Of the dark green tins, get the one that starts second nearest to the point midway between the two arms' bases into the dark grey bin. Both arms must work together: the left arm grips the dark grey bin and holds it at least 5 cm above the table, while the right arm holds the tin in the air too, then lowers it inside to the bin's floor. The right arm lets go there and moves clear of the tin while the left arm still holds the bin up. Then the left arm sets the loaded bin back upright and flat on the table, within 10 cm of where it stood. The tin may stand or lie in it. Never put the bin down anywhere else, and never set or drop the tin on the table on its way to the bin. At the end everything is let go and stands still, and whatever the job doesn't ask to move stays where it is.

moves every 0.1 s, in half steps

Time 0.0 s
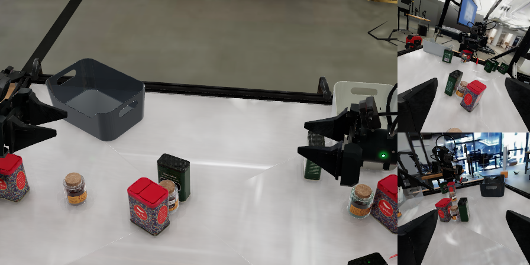C540 R541660439404508527528517595080 L439660446600506498499471404080

R504506507492510493500 L493504525498494508500
R508512514482522485500 L488510548497488518500
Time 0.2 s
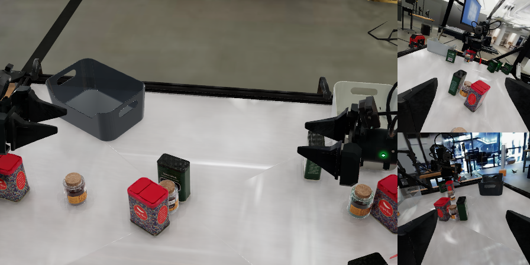C540 R541661440405512530532518593080 L438661449599510501504471405080

R511514519478528482500 L484508557494484522494
R511514519478530482500 L484508557494484522494
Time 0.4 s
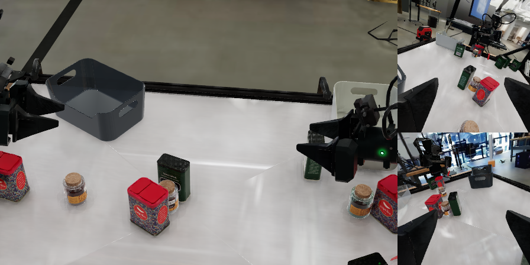C540 R543662442410520539543522588080 L436662455598518506512469406077

R510516517480528481500 L484510557494486522493
R510514517480528481500 L483510558495486524500
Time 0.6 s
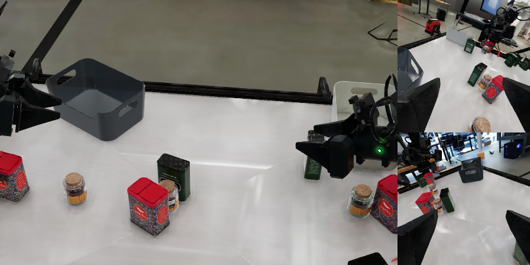C540 R544664443416529546553525581080 L435663461596526511519468407073

R510514517478528482500 L484510557495484524494
R511514515478526482500 L484510557494484522500
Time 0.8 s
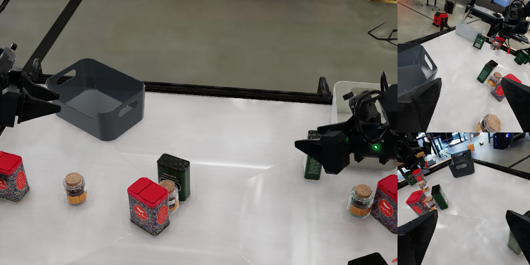C540 R545665445422537551562527574080 L433664467593534516527469409070

R512514516478528482500 L484510557494484522494
R509514516480528481500 L483508558494486522500
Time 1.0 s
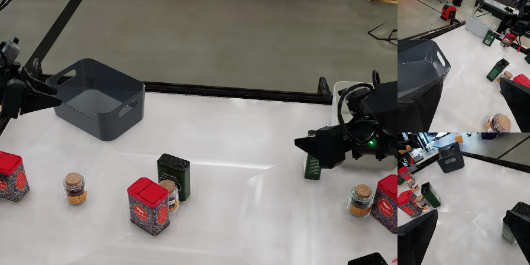C540 R546666446430546555570528566080 L431665473589541520535469411066

R509514516480528481500 L484508557495486524494
R512514516480528481500 L484508560495484524500
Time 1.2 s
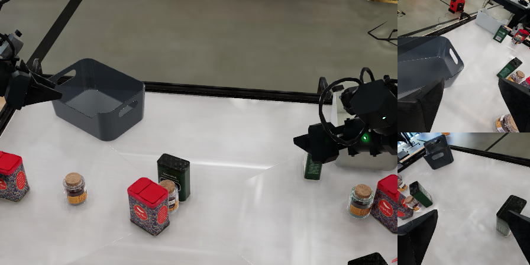C540 R547668448439554558578527556080 L430665478584549524541471414063

R512514516480528481500 L484510557494484522500
R511514515478528482500 L483510558494484522500
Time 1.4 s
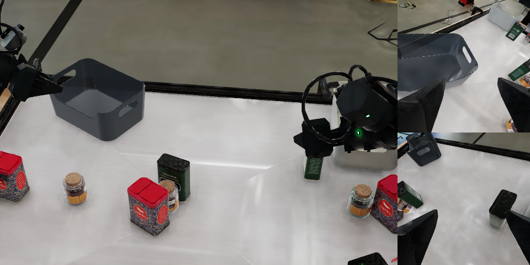C540 R548669450449562560585524547080 L428666485578556528549473417062

R512514514478528482500 L483510558492484523500
R512516514480526481500 L484508560495484524500
